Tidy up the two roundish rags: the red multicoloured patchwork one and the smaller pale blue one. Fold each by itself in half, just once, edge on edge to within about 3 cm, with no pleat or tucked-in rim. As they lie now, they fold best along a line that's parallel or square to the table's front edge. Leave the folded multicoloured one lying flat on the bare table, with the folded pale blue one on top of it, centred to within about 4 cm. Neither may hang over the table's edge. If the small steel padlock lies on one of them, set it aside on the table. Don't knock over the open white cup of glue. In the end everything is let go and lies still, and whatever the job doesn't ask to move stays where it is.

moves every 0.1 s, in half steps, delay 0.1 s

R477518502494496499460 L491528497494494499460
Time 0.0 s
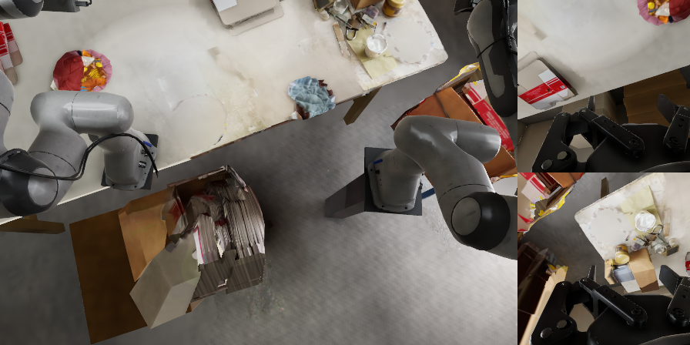C578 R643694401504589546400500509087e615649255 L378694421506589546400503508088e379649272

R452538504490490500460 L479556495489490498460
R431554506486486497460 L471580493484484499460
R439546506487488499470 L471568496487484499470
R434546510487490499479 L468568500487482499480
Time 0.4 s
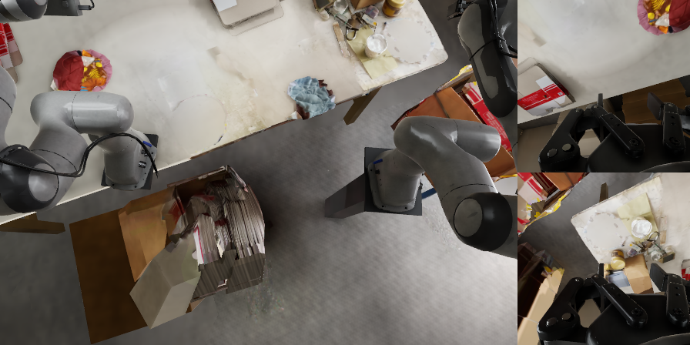C578 R638699401503591542400502504062e617648255 L376701420505591541400504505061e380648273

R432546511486488500488 L466572500486482500489
R423554512486488500500 L463582499483480500500
R438544512488490501500 L467566501488484501500
R434546514488490501500 L465568502488482501500
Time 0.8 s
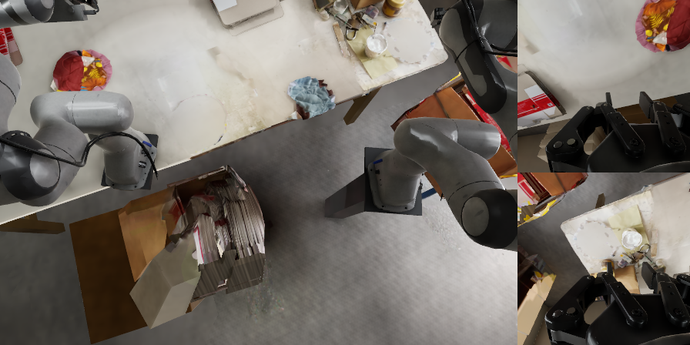C578 R629706401502593536400503497045e619645258 L373713418504594533400505497045e383643277

R431548516487490502500 L464572501487480502500
R421554516486488500500 L460582499484480501500
R435544516488490501500 L467566501488484501500
R434546517488490501500 L466568500487484502500
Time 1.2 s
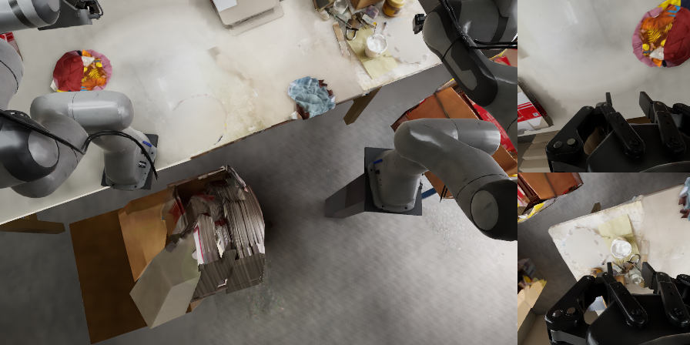C578 R619714402501596529401504490045e622641263 L369723417502597526401505489045e384638284

R431550516487490502500 L464572501487482502500
R422554518486488500500 L460582499484480501500
R437542517488492501500 L466566500487484502500
R432544518488492501500 L466570500487482502500
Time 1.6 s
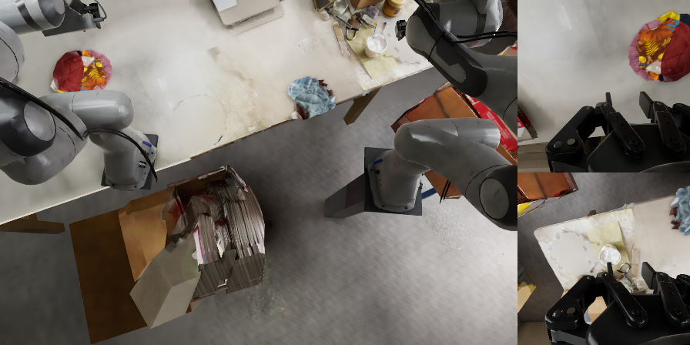C578 R610721402500597523402504483045e623636270 L365734416502598518402505481045e385633293

R427544521487490502500 L464574501487482502500
R417548521484488501500 L458582500484480501500
R432538521487490502500 L464568501487484502500
R427542521487490502500 L464572501485484503500
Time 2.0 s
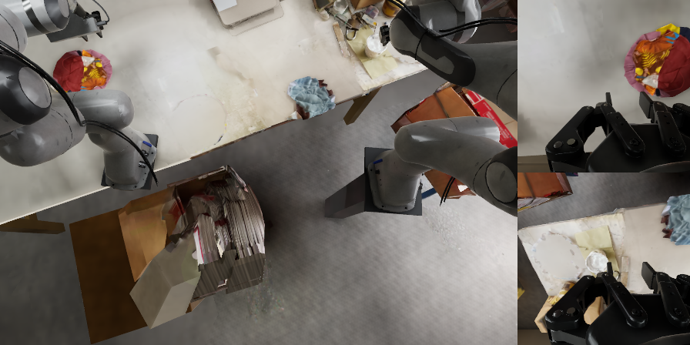C578 R601729403500599516403504476045e623631279 L362745415501599511404504473045e384627304

R426546522486490500500 L462574502484484501500
R420550521486490500500 L459576504484482501500
R429542520487492502500 L461564507487484502500
R433538520487494502500 L471540511492490503500
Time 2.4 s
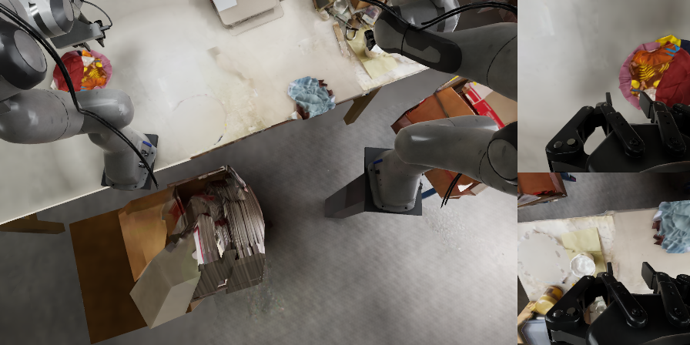C578 R593736403501600510405504470045e622626290 L358756413502600503406503466045e383624317

R440532519490494502500 L479518512495494503500
R445528519491496501500 L485502513
R451524517492496503500 L488494511
R457520515494498502500 L490492510
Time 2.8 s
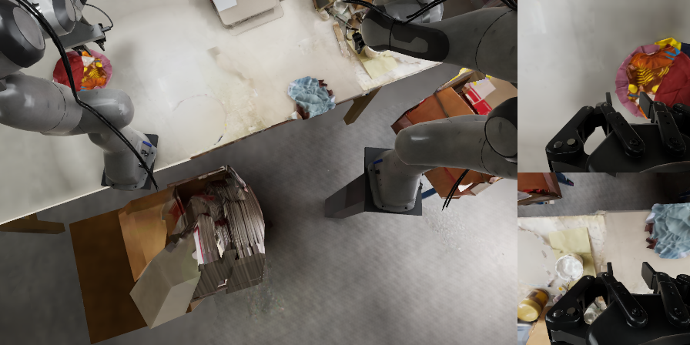C578 R586741404501600504406503465045e620624299 L356761414501600499407501464045e381623325

R461516515495498503500 L490494507
R465512512 L492494506
R466510511497500502500 L494496502
R466510511497500502500 L497498502
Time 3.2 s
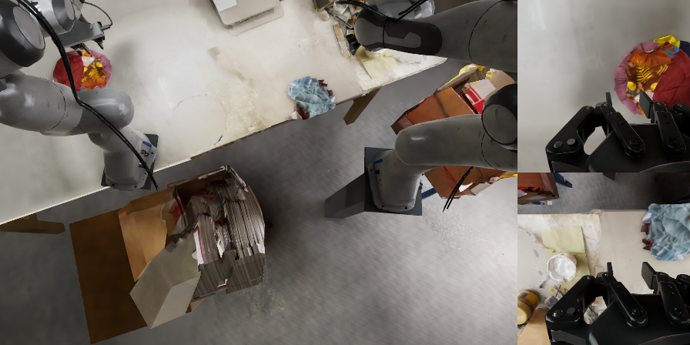C578 R583744405501600502407502463045e619623304 L355760415501600500407501463045e381623325

R466510511
R472506512497500502500
R478504510
R482500510
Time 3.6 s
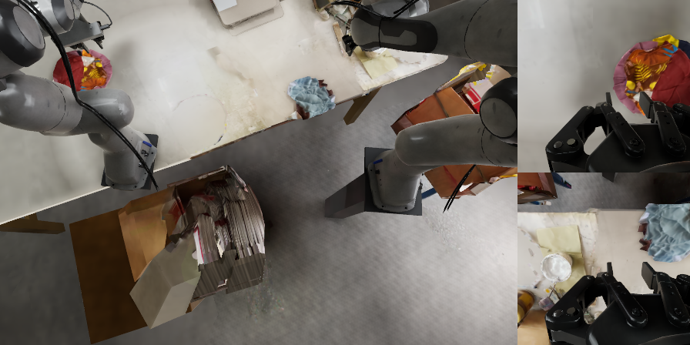C578 R580745405502600500408502462045e618623307 L355760415500600500407500463045e381623325

R484498509
R486498507
R486496507
R487498506
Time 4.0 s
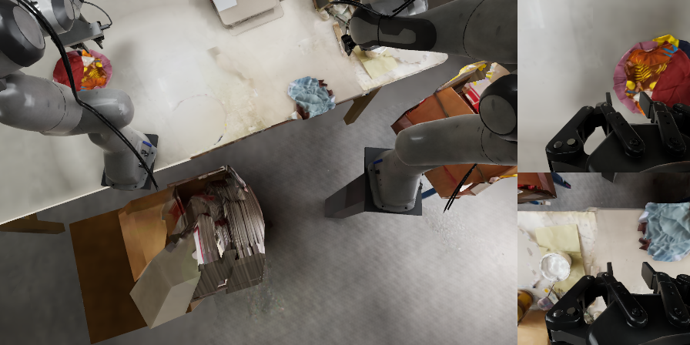C578 R580745406501600500408501462045e618623309 L355760415500600500407500463045e381623325

R491500504
R494500502
hold
hold
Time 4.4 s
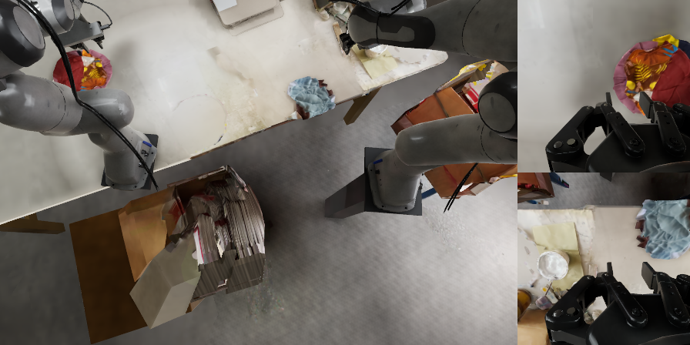C578 R578745406501600500407500462045e618623310 L355760415500600500407500463045e381623325

hold
hold
L498530497500506500500
L495560496500510500500
L494582492500516500500
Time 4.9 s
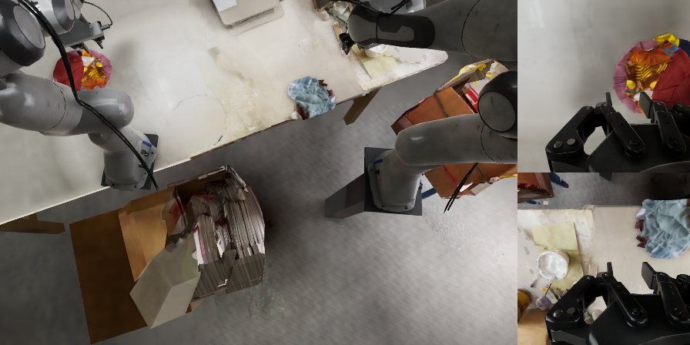C578 R578745407500600500407500463045e618623310 L355761415500600500407500464045e381623327

L495600489499520498500
L492602488499520498500
L494594492498518497500
L499574496498514497500
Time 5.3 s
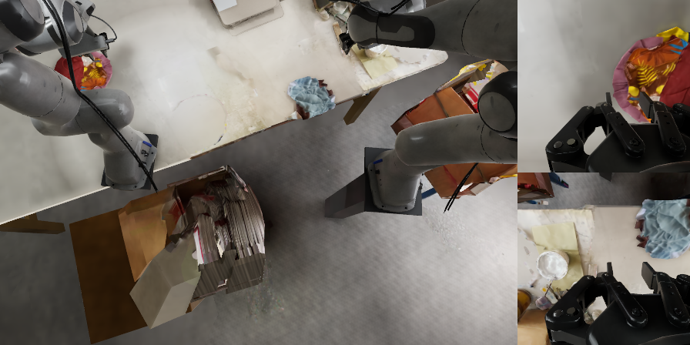C578 R578745407500600500407500463045e618623310 L354773414499600501404499471045e379623339

L502560499499510498500
L501548502499506498500
L501540504
L498534504
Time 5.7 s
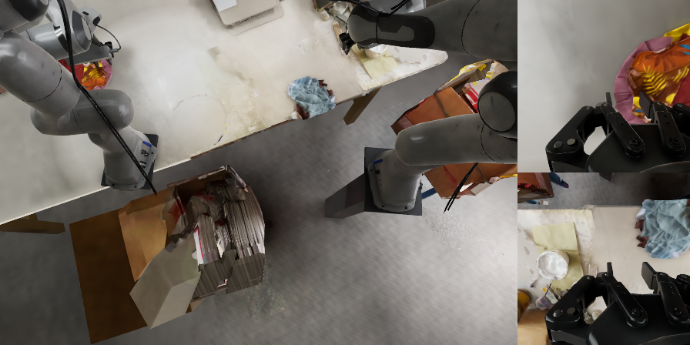C578 R578745407500600500407500463045e618623310 L354782413499600500403499475045e378625350

L498530504
L501526504
L501524504
L503524505
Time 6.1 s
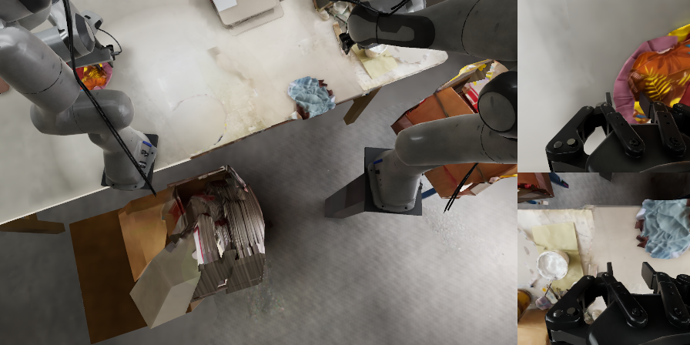C578 R578745407500600500407500463045e618623310 L353786413500600499403500475045e377627356

L503522505
L502516503
L499512503
L499506503
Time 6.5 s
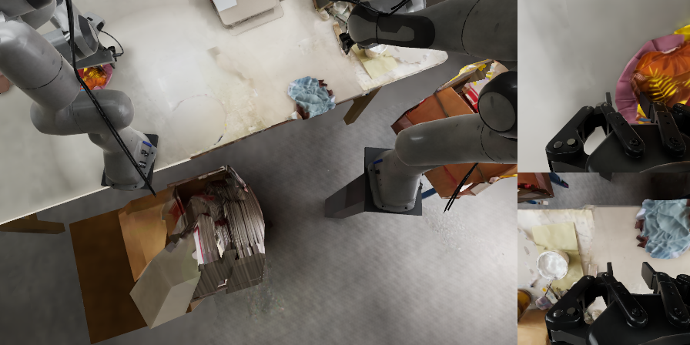C578 R578745407500600500407500463045e618623310 L354789413500600499403500475045e377628359

L500506500
L500506500
L500506500
L500506500
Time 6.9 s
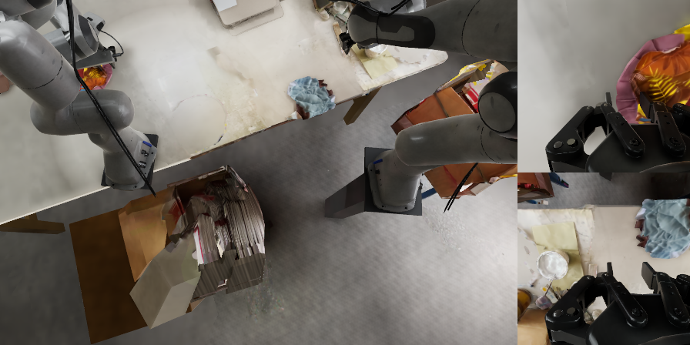C578 R578745407500600500407500463045e618623310 L353789414500600500403500475045e377628360

L500506500
L502504499
hold
hold
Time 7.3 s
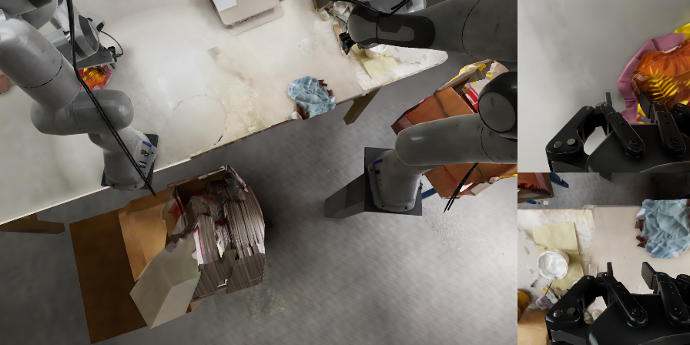C578 R578745407500600500407500463045e618623310 L353789414500600500403500476045e377628361

hold
hold
hold
hold
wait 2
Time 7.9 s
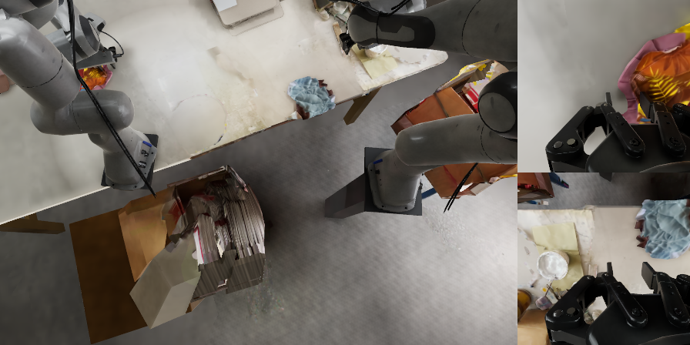C578 R578745406500600499407500463045e618623310 L354790414500600500403500476045e377628361

L499500498500500500460
L499500498500500500460
L502500499500500500460
L505500497500500500468
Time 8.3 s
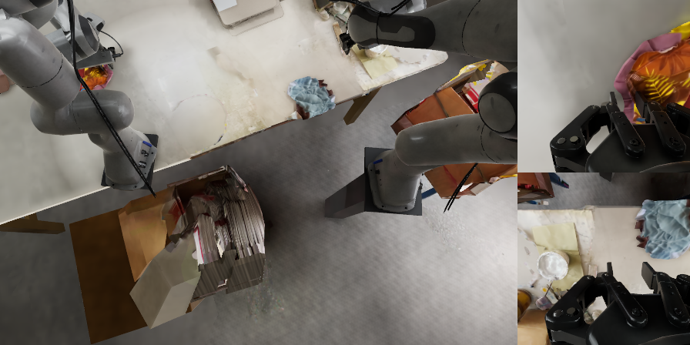C578 R578745406501600500407500463045e618623310 L353789414500600500403500476028e377628361

L502504492499500498477
L499504491499498498487
L498504490499498498491
L499504491499500498491
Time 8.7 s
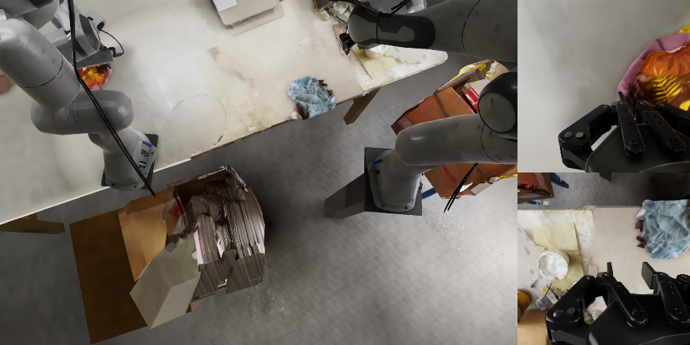C578 R578745406501600500407500463045e618623310 L354789415500600501403500476010e378628361

L499504491499500498491
L500502493
L500502493
L500502493
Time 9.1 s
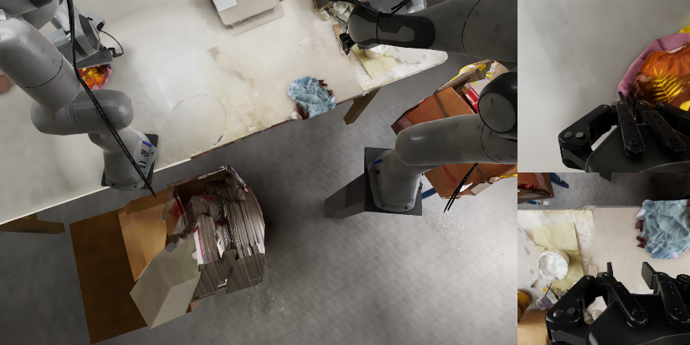C578 R578745406501600500407500463045e618623310 L354789414500600501403500476010e378628361

L499502496
L499502496
L501502497
hold
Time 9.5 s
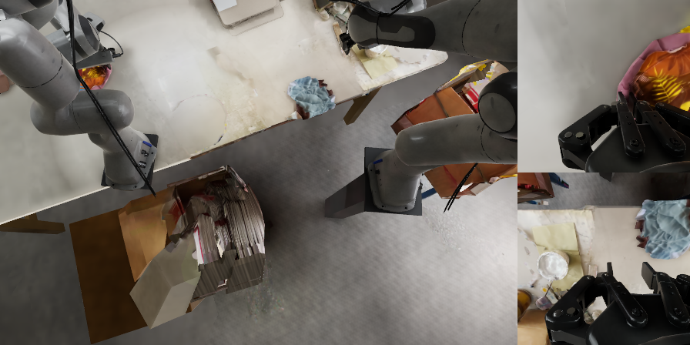C578 R578745406501600500407500463045e618623310 L353789414501600500403501476010e378628361

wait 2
L523494498498502501491
L546488500498506501491
L570482503498508501491
L590478503500508500491
L605478505500506500491
L612478507
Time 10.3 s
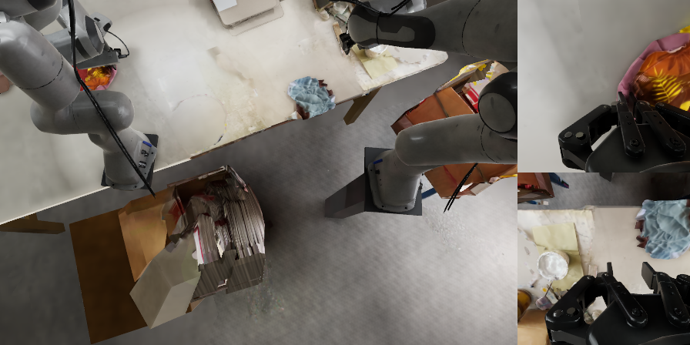C578 R578745406501600500407500463045e618623310 L360789414500600499402500480010e379628360

L611478508
L610478511503502501491
L608478512
L605478515504502499491
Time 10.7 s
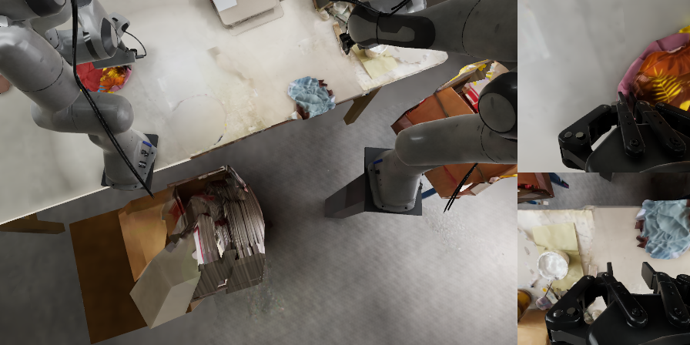C578 R578745406501600500407500463045e618623310 L375789414500600498402500482009e383627358

L608478515
L608478515504502499491
L606478516
L609478517
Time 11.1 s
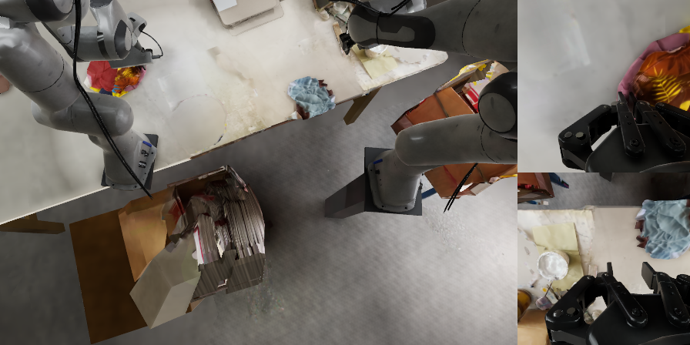C578 R578745406501600500407500463045e618623310 L387789414500600498401500483009e387627358

L610478521504502499491
L608480522
L609480524
L609482527504502502491
